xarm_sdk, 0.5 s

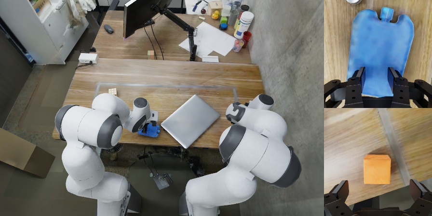R 380 -481 130, 0 0 -100, -35 -94 0, 85. L 402 105 40, 3 0 -100, -100 -1 -3, 34. Camera -118 -31 1207, 50 3 -87, 5 -100 0
right.set_servo_cartesian([380.3, -481.0, 130.1, 179.9, 0.1, -20.4])
right.set_gripper_position(849)
left.set_servo_cartesian([402.2, 105.1, 39.9, -178.3, 0.2, -89.3])
left.set_gripper_position(342)

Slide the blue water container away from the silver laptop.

right.set_servo_cartesian([380.4, -481.0, 130.2, 179.9, 0.1, -20.4])
left.set_servo_cartesian([400.0, 105.2, 32.9, -179.0, 0.2, -89.6])
left.set_gripper_position(341)
